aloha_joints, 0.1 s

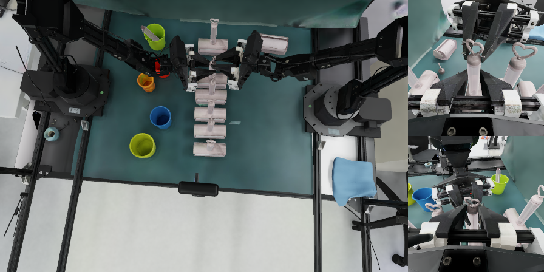R joints -9 -3 50 1 -32 -2, 75 -22 169, 16 95 -27, 99 -16 1, 20. L joints 9 13 46 0 -49 0, 76 -14 127, 16 -97 -19, -99 -16 1, 17. Camera -315 -9 901, 20 1 -98, 8 -100 1
[0.162, 0.224, 0.808, -0.004, -0.848, -0.002, 0.26, -0.158, -0.047, 0.879, 0.010, -0.559, -0.030, 0.30]

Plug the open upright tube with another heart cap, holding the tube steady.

[0.162, 0.224, 0.808, -0.004, -0.848, -0.002, 0.00, -0.158, -0.047, 0.881, 0.009, -0.563, -0.028, 0.00]
